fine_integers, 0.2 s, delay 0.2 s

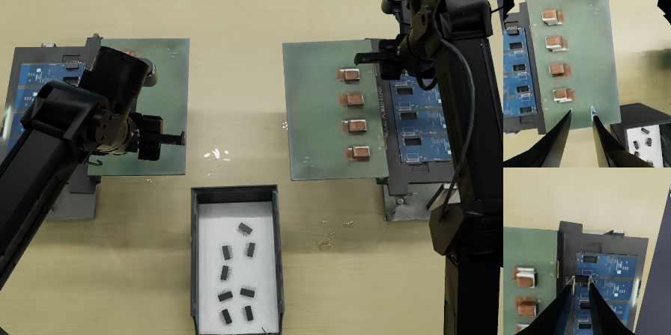R 526 -262 148, 32 1 -95, 2 -100 -1, 19. L 400 146 169, 37 -5 -93, -13 -99 1, 30. Camera 2 -23 958, 41 0 -91, -2 -100 -1
52600,-26216,14819,-30905,-275,-5003,1923,40022,14606,16881,30488,-1951,5843,3001

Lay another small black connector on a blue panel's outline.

52603,-26449,14674,-31000,-161,-4975,672,28004,5150,16399,30214,-3159,5358,3023
